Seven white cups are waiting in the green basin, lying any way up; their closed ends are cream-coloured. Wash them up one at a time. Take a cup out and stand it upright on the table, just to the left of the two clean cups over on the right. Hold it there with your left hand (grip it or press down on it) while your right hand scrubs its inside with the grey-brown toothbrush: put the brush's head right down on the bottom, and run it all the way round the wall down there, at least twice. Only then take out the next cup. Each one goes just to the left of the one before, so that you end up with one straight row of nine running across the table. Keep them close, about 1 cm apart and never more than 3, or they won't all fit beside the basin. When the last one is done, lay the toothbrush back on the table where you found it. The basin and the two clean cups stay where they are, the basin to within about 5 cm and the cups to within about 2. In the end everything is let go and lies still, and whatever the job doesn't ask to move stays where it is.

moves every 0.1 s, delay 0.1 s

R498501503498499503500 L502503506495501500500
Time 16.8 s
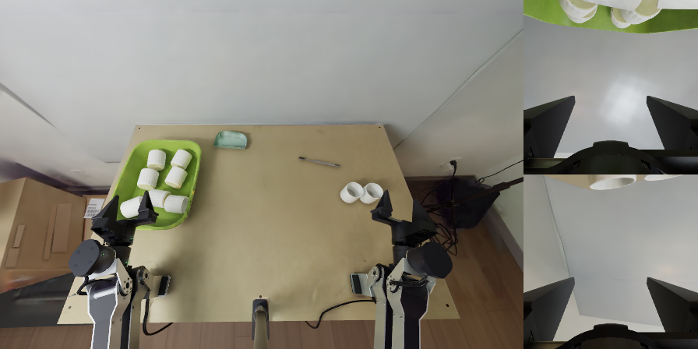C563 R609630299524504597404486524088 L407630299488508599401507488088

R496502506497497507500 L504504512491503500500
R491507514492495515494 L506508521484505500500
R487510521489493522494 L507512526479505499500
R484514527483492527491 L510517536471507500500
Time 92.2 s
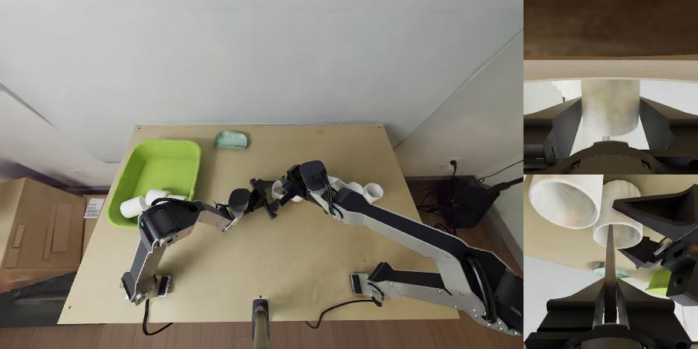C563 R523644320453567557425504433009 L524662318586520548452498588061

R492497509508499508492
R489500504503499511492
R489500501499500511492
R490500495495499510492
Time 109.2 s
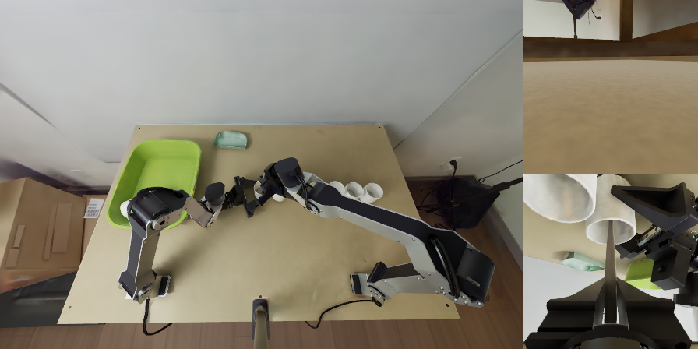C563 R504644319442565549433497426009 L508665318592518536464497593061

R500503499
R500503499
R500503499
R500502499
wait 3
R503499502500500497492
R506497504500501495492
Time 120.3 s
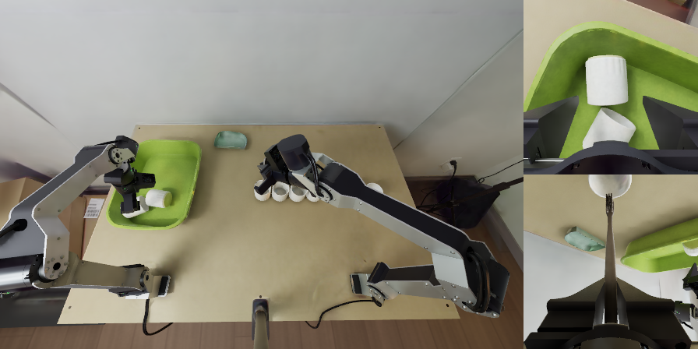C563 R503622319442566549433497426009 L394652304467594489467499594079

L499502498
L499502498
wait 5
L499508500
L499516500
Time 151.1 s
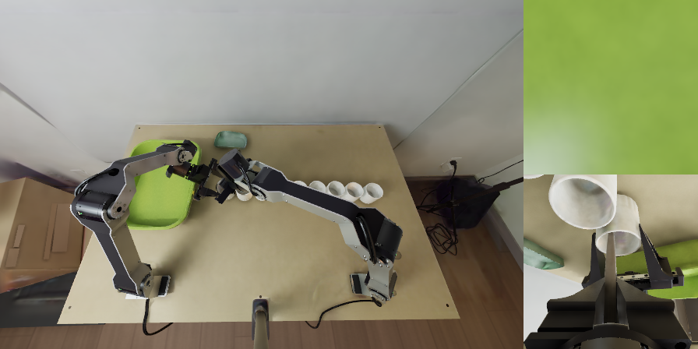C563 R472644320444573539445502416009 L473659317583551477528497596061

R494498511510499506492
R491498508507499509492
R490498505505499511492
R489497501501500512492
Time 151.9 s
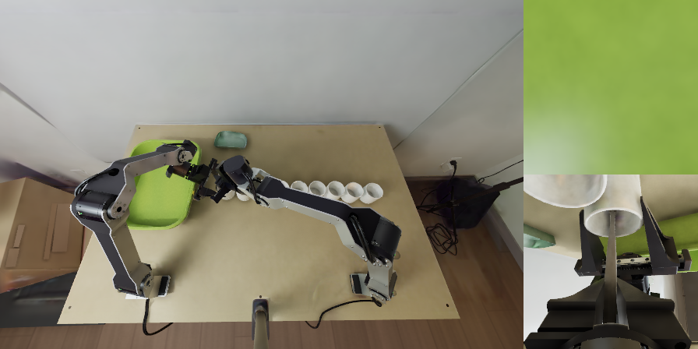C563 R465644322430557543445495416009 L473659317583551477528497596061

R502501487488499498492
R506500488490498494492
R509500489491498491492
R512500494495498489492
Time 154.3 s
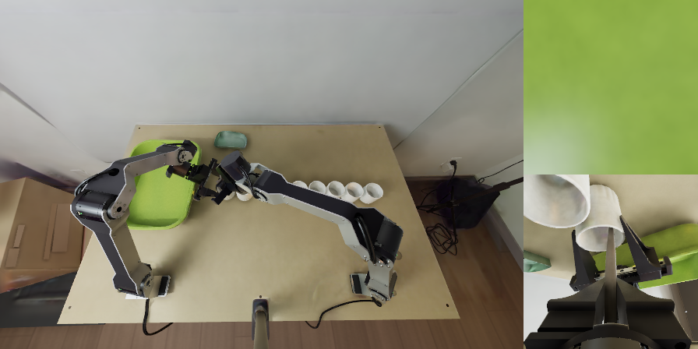C563 R469645317436569533446490417009 L473659317583551477528497596061

R498473507507500501492
R497461505505500503492
R498452503504500503492
R498451502503500503492
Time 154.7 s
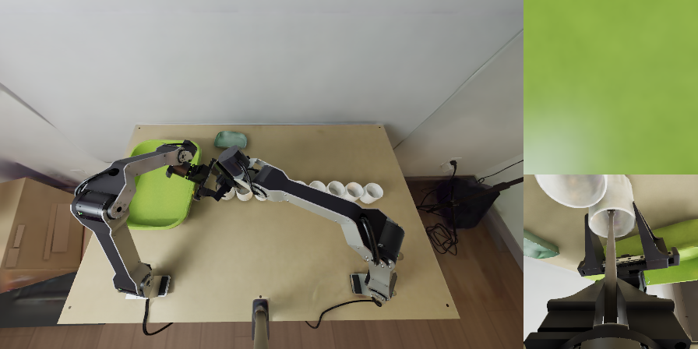C563 R469637319438569537445496416009 L473659317583551477528497596061

R498456502502500503492
R499469501 L500499500500500500514
R499479500 L500498500500500500511
R500488500 L501497500500500500509
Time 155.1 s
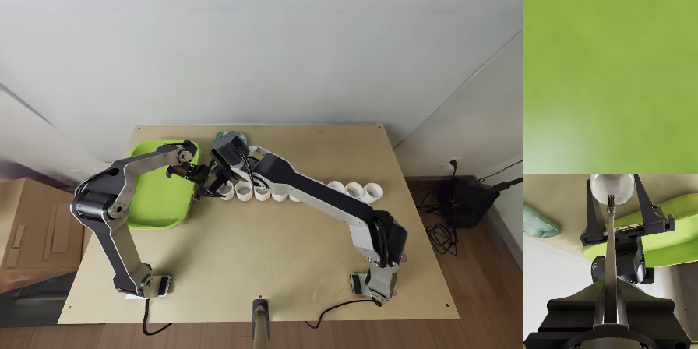C563 R468625320436567539445496416009 L472661316582553476529498596066

R500493500 L503490504501500497500
R500496500 L504488505502500496500
R500497500 L504488505502500496500
R500496499 L504488505502500496500
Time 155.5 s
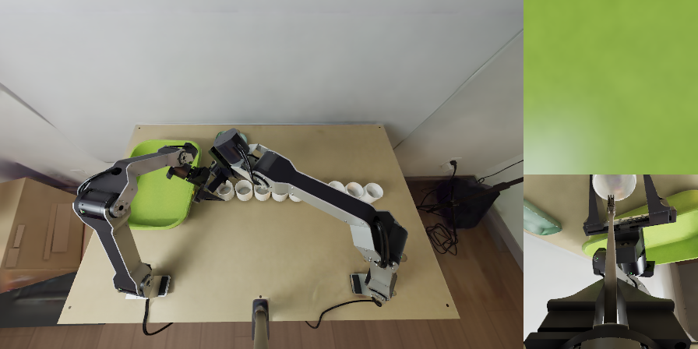C563 R468623320436566539445496416009 L472662315581553475529501596071

R500496499 L503490504502500497500
R500497500 L502494503
R500498500 L501496501
L500497501
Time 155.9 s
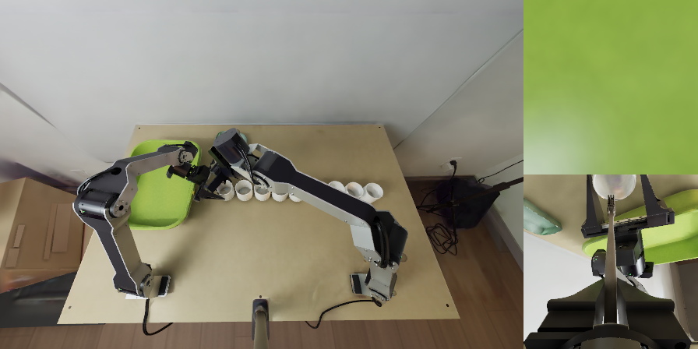C563 R468623320436566539445496416009 L473661316582552475529499596071

hold
hold
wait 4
R502497506500501500492 L496494501500498500500
R505495512500502500492 L492488503500497500500
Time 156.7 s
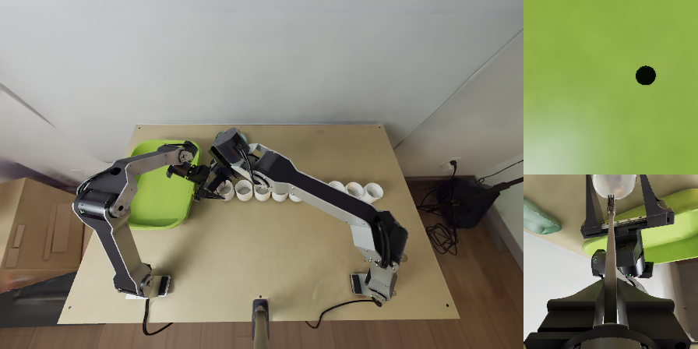C563 R468622320436566539445496416009 L473660316582551475529499596071

R512495520497506500492 L482475504500494500500
R519498524493509500492 L475467504500491500500
R532503525485515503492 L466458493501488500500
R542505525479520505492 L461455481501486500500
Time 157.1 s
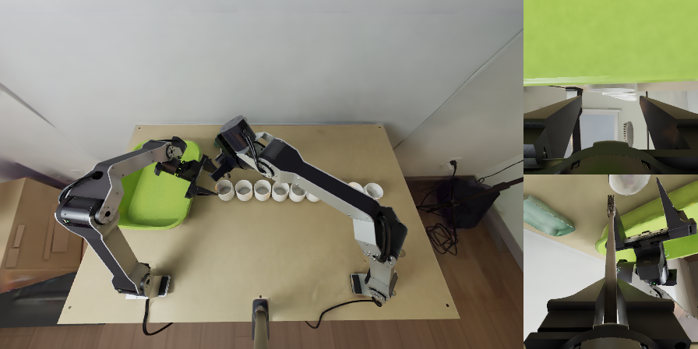C563 R474620327439568541438490422009 L466651317584551482521499598071

R550508524476523505492 L463460474501486500500
R552506522476525505492 L468465475501487500500
R551506520476526506492 L479476480501491501500
R551508518476526507492 L486484487501493501500
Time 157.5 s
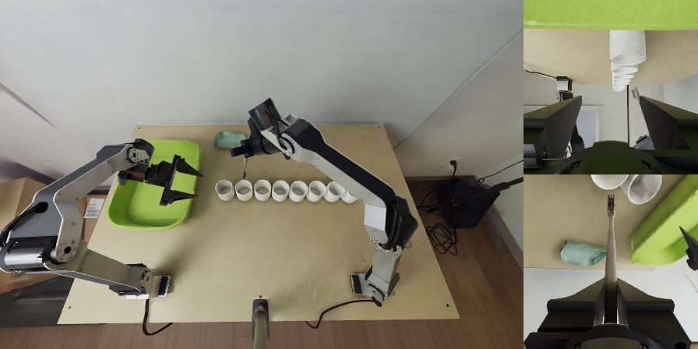C563 R493623335446577536418464455009 L452637310586551497504498600071

R551511516477526507492 L493493493500497500500
R551514515477527506492 L497499497
R550518512476527506492 L499502499
R549521511477527507492 L500502499
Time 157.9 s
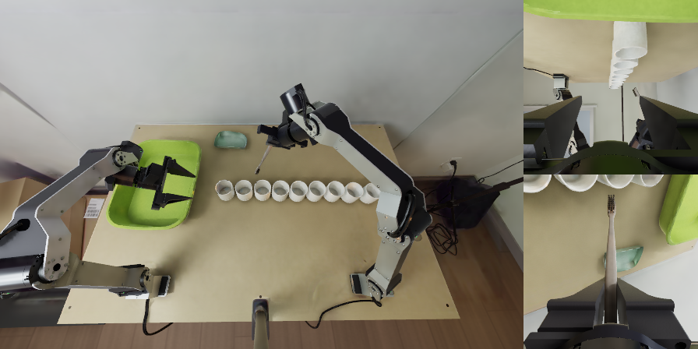C563 R512626341450582530415448502009 L450634307586551501501497600071

R549524510477528507492
R549524509477529507492 L500502499
R548524508478529507492
R547526508478529507492
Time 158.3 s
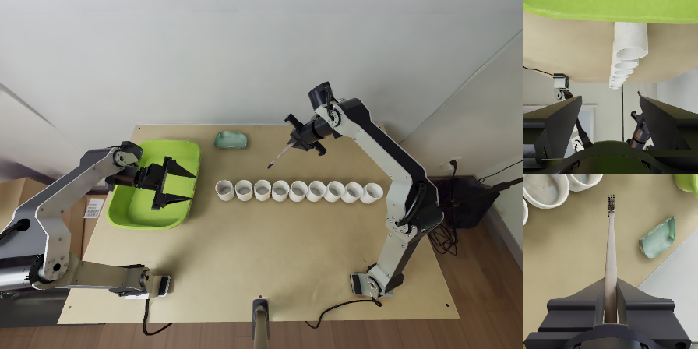C563 R530632345452584524432447550009 L450634307586551501501498600071

R547528506477529507492
R547529506478529508492
R546531506478529508492
R546532506478529508492
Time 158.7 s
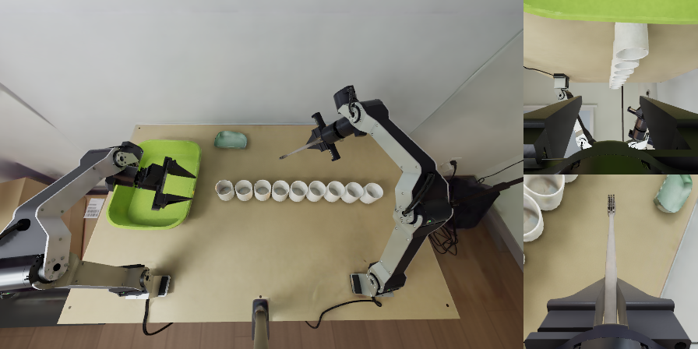C563 R547640349451585520465460585009 L450634307586551501501498600071

R545534506478529509492
R544537505478529509492
R539538504481525508492
R533538502483521507492
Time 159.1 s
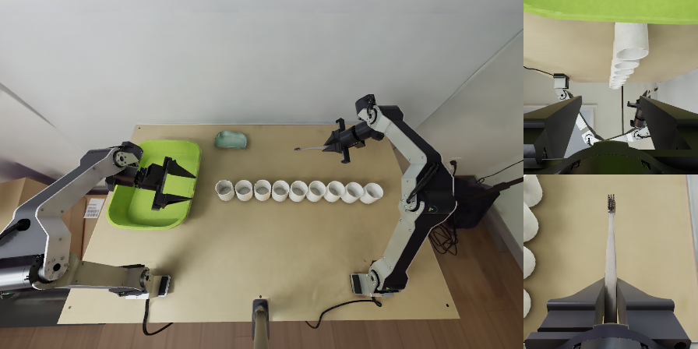C563 R565649353448584517507484598009 L450634307586551501501498600071

R520539500488514505492
R510541498493507503492
R502538495496502502492
R499535494497501501492
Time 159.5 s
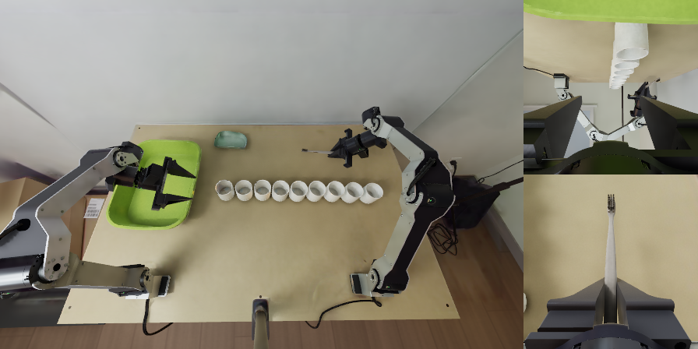C563 R572662354446583516524496597009 L450634307586551501501498600071

R499526496
R499520497
R499513498499500501522
R499508498499500501522
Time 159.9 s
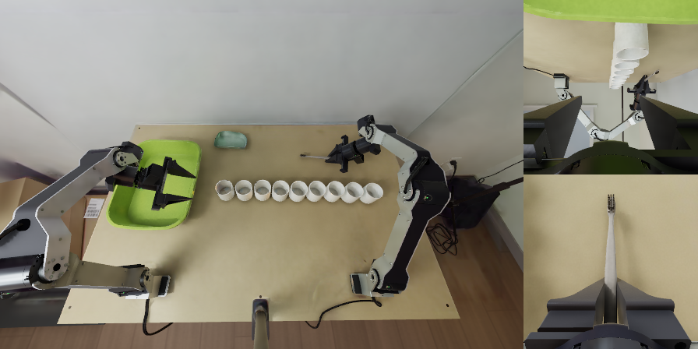C563 R572669353446583516524497597011 L450634307586551501501498600071

R499505498499500501517
R499504498
R500504498
R499504498
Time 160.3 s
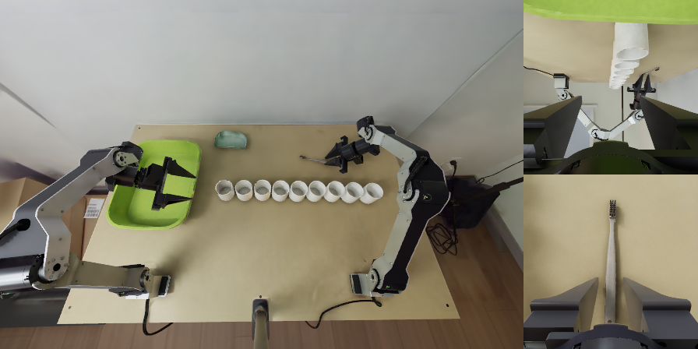C563 R572670353446583515524498597029 L450634307586551501501498600071

R500503499
R500495499
R500487500
R500467497
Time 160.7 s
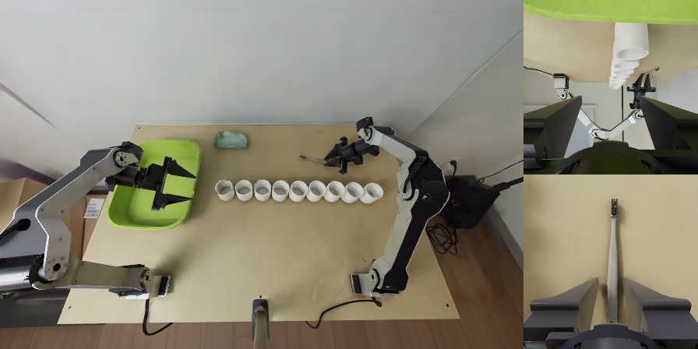C563 R572671352445583514524499597030 L450634307586551501501498600071

R500449495
R500441494503500500509
R501444493503501499509
R501459494503501499507
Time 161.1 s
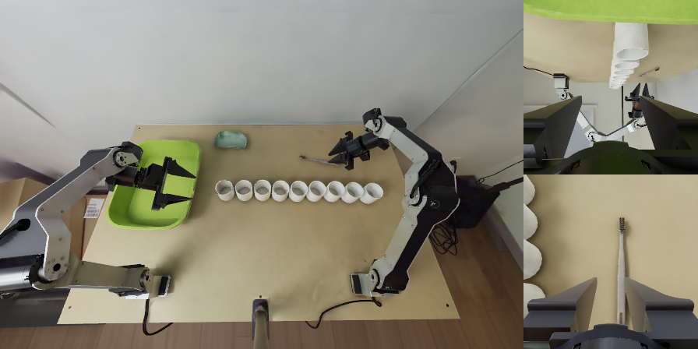C563 R572656349445583512524501597035 L450634307586551501501498600071

R501471496
R501484498
R501492500
R501496501
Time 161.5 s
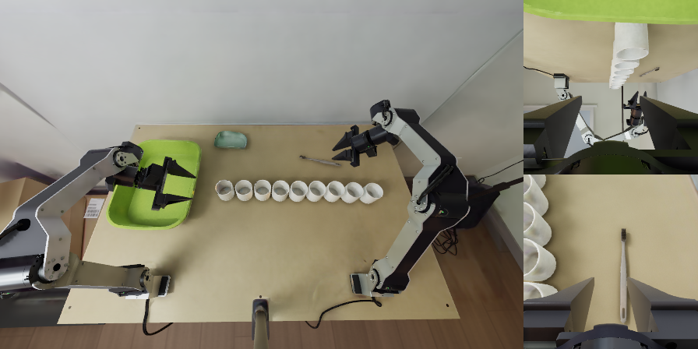C563 R571648347445583514524499597040 L450634307586551501501498600071

R501497501
R501497500
R501497500
R501498500
R501498501
hold
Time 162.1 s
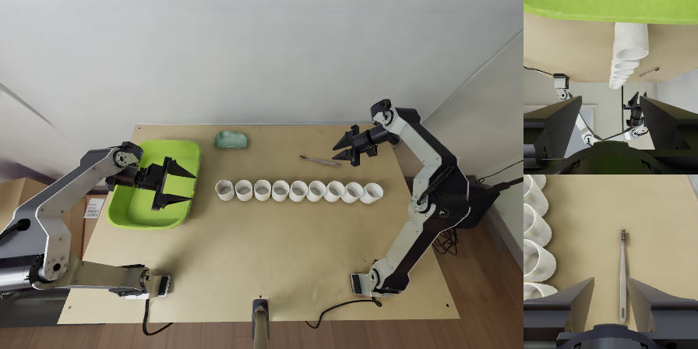C563 R571647347445582515525499597040 L450634307586551501501498600071

hold
hold
hold
hold
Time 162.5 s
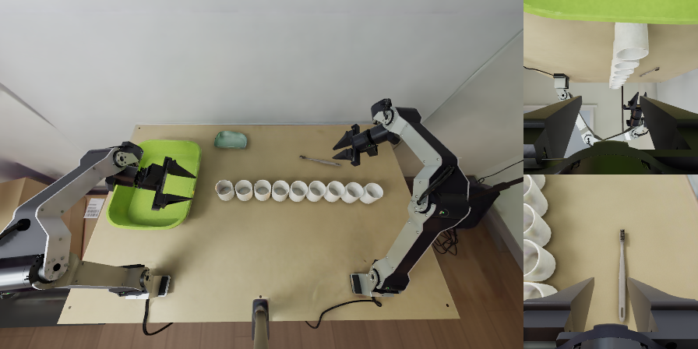C563 R572647347446583515525499597040 L450634307586551501501498600071

hold
hold
hold
hold
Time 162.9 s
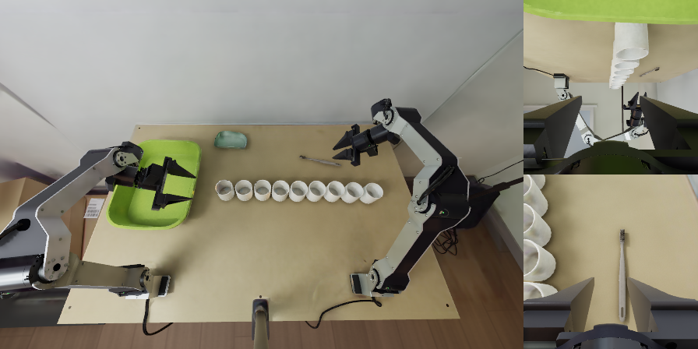C563 R572647347446583515525499597040 L450634307586551501501498600071

hold
hold
hold
hold
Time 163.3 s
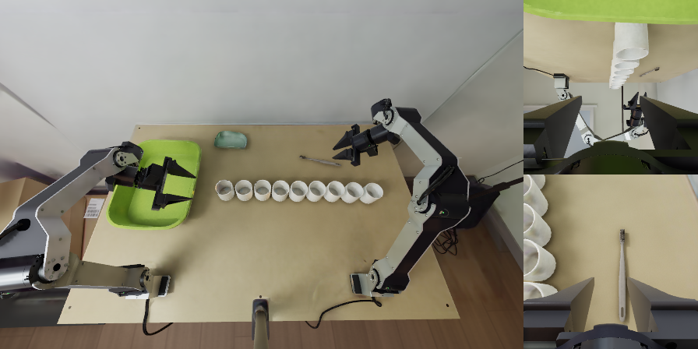C563 R572647347446583515525499597040 L450634307586551501501498600071

hold
hold
hold
hold
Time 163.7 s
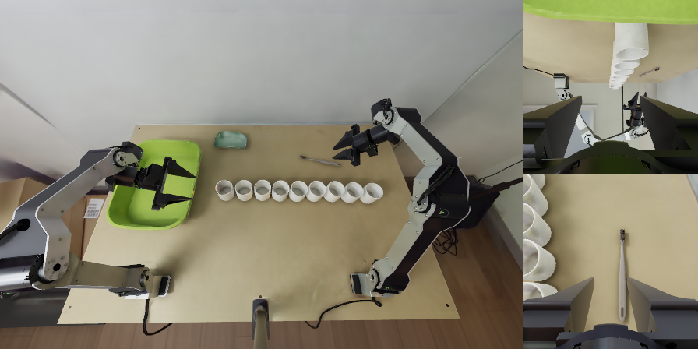C563 R572647347446583515525499597040 L450634307586551501501498600071

done
